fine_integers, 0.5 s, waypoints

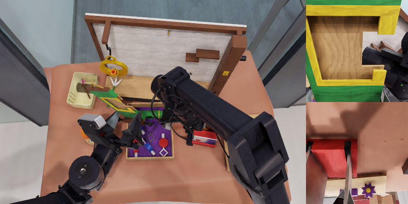R 342 -157 61, -11 -50 -86, 97 -24 1, 3. L 336 61 190, 89 -44 -9, -31 -75 58, 72. Camera 126 -3 813, 37 0 -93, -3 -100 -1
34168,-15738,6125,21600,16938,-5795,291,33582,6143,19033,19121,1592,14977,7172

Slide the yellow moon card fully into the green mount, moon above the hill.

34254,-15710,7185,21571,16973,-5665,0,33604,6138,19024,19123,1570,14990,3104
